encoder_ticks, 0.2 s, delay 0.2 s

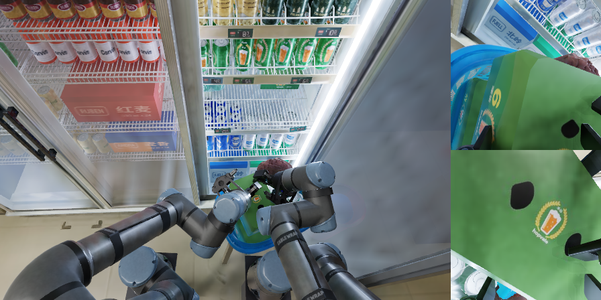R joints -78 -56 -150 -42 110 -142, 304 -187 55, 27 40 -87, 31 82 48, 88. L joints -127 -74 -146 -20 95 -77, 258 -123 53, 47 -24 -85, 53 -69 48, 88. Camera -135 -36 984, 54 0 -84, 3 -100 2
1164,1414,342,1566,3294,435,88,598,1209,391,1825,3134,1168,88

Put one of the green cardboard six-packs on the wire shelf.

1142,1377,374,1606,3314,440,88,623,1203,420,1842,3133,1215,87
